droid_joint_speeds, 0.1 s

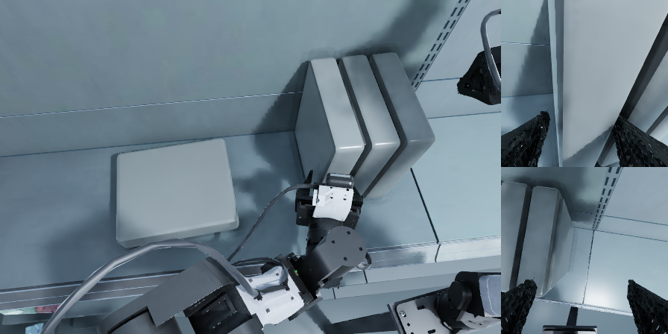R joints -14 77 99 -83 -7 -13, 280 -358 313, 48 1 -88, 0 -100 -1, 94. L joints -73 125 61 54 -48 -13, 270 -149 111, 90 -42 -13, -41 -91 10, 66. Camera 43 60 677, 45 -11 -89, -24 -97 0

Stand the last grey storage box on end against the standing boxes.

[0.00, 0.00, 0.00, 0.00, 0.00, 0.00, 0.00, -0.24, -0.40, -0.38, -0.10, -0.23, -0.06, 0.24]
